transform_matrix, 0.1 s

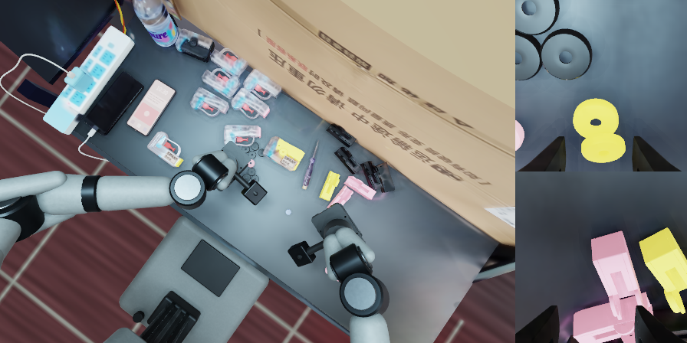R 500 -166 89, 28 -2 -96, 33 94 8, 35. L 450 106 16, 0 1 -100, -99 11 0, 32. Camera 441 -2 834, 6 6 -100, 59 -81 -1
right matrix: -0.903 0.331 0.276 0.500 0.339 0.941 -0.020 -0.166 -0.266 0.075 -0.961 0.089; gripper: 0.035
left matrix: -0.111 -0.994 0.004 0.450 -0.994 0.111 0.007 0.106 -0.008 -0.003 -1.000 0.016; gripper: 0.032

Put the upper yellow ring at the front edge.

right matrix: -0.940 0.052 0.336 0.528 0.066 0.997 0.029 -0.143 -0.333 0.050 -0.941 0.102; gripper: 0.037
left matrix: -0.113 -0.994 0.003 0.450 -0.994 0.113 0.008 0.107 -0.009 -0.002 -1.000 0.015; gripper: 0.031
